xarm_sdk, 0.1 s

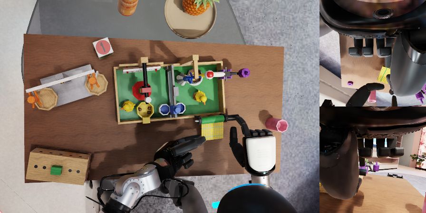R 231 -191 235, 69 6 -72, -72 -7 -69, 34, tips -30 -73 205, -29 -123 216, -11 -72 124, 12 -75 124, 33 -86 130. L 191 -83 232, 46 -89 -5, -3 4 -100, 20, tips 3 84 198, 4 122 206, 10 76 122, 32 81 120, 54 87 122. Camera 314 189 1016, -4 -18 -98, 3 -98 18
right.set_servo_cartesian([230.7, -191.2, 235.0, -136.3, -0.4, -84.7])
right.set_gripper_position(278)
right.move_thumb(-29.9, -72.5, 205.3)
right.move_index(-28.6, -122.9, 215.7)
right.move_middle(-11.0, -71.5, 124.2)
right.move_ring(12.2, -75.4, 124.0)
right.move_little(32.5, -85.6, 130.3)
left.set_servo_cartesian([191.1, -83.4, 232.3, -92.6, -0.4, -152.7])
left.set_gripper_position(167)
left.move_thumb(3.5, 84.0, 197.5)
left.move_index(4.2, 121.9, 205.6)
left.move_middle(9.9, 76.1, 121.9)
left.move_ring(32.2, 80.5, 120.1)
left.move_little(53.6, 86.6, 121.7)

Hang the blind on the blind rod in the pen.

right.set_servo_cartesian([230.2, -212.4, 258.5, -135.6, -4.0, -85.8])
right.set_gripper_position(340)
right.move_thumb(-29.9, -72.9, 205.2)
right.move_index(-28.5, -122.3, 215.5)
right.move_middle(-11.0, -71.6, 124.1)
right.move_ring(12.1, -75.5, 123.8)
left.set_servo_cartesian([180.6, -55.4, 249.6, -92.1, -0.4, -152.8])
left.set_gripper_position(231)
left.move_thumb(3.5, 84.5, 197.3)
left.move_index(4.2, 121.2, 205.4)
left.move_middle(9.9, 76.1, 121.8)
